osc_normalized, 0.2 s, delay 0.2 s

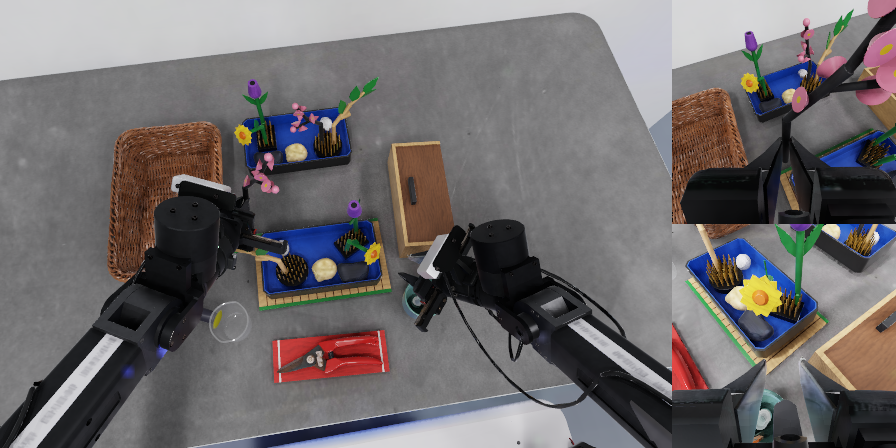R 324 -141 86, 46 53 -71, 76 -65 1, 29. L 423 98 178, 75 -28 -60, -39 -92 -5, 7. Camera 161 0 743, 36 -5 -93, -13 -99 0

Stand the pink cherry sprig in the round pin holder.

[0.000, 0.000, 0.000, -0.005, 0.007, 0.000, 0.32, -0.116, -0.104, -0.068, -0.046, -0.081, 0.081, 1.00]
